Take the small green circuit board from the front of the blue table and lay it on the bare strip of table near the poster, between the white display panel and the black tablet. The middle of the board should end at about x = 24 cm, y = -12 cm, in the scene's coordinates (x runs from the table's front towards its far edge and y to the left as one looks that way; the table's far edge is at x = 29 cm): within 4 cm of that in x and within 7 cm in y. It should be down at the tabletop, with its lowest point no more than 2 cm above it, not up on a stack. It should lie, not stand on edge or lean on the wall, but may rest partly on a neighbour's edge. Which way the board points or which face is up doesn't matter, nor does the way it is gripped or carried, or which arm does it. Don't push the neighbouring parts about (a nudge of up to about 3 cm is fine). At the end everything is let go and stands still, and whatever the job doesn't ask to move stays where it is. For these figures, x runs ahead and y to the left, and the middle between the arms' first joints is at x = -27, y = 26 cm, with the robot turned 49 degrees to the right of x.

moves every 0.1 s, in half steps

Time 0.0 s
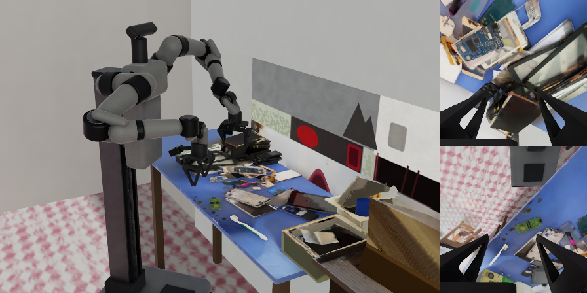C520 R485676646498600497538504592090e409614612 L519676737501600502405500533089e485587804

R515510501507516504495
R529518499514534509495
R534524498522548513491e523510503
R535520500524552515495e523494501
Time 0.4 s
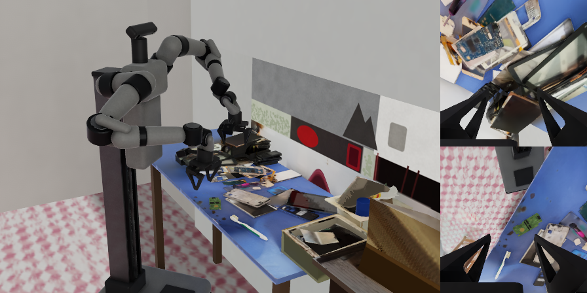C520 R488681647490599510559498581081e412617613 L519676737501600502405500533089e485587804

R536516498524556513492
R534516498524556513495
R526522504526556514492
R521528503528556514500e504500501
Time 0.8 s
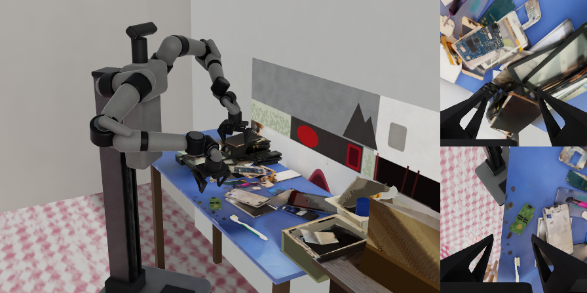C520 R494685646489595530586494551070e413619614 L519676737501600502405500533089e485587804

R519532504528556514493e504500501
R520530497524556517500
R523532495524556515500
R519542502526556514500
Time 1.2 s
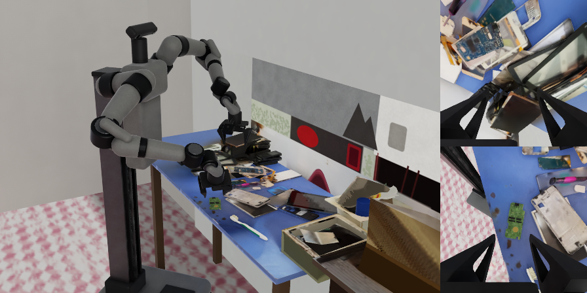C520 R498690647494588548598497519064e414620615 L519676737501600502405500533089e485587804

R511546504517536510500
R508540500507516504500
R508520500502506501500
R503508497
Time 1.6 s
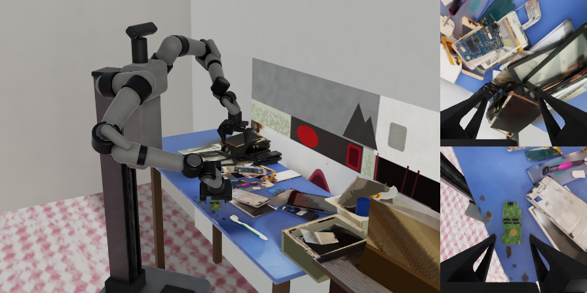C520 R499697647498583556600501502064e414625616 L519676737501600502405500533089e485587804

R501502496
R501502496
R503502495
R503502495
R501502496
hold
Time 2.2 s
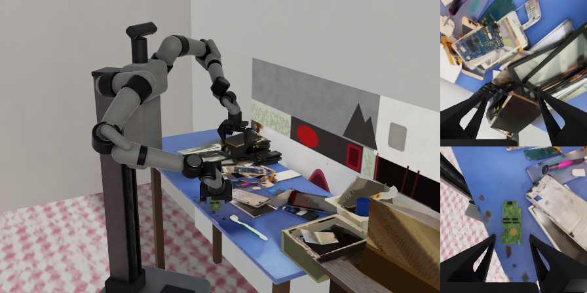C520 R499697647498583556600501502064e414625616 L519676737501600502405500533089e485587804

hold
R500504500
R499508502
R499510504
R497510505
